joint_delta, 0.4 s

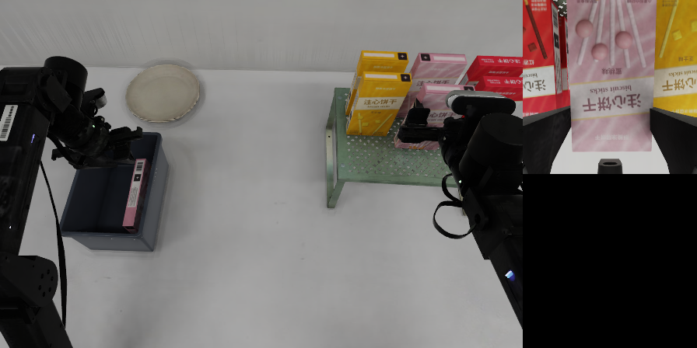R joints 3 82 72 -4 5 2, 478 -290 283, 96 -2 -28, 2 100 2, 76. L joints 3 118 126 -89 14 -5, 418 280 163, 12 -22 -97, -12 96 -24, 33. Camera 62 -6 784, 48 3 -88, 4 -100 -1

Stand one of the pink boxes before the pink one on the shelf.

R488566543538494490493 L478570490522437545501
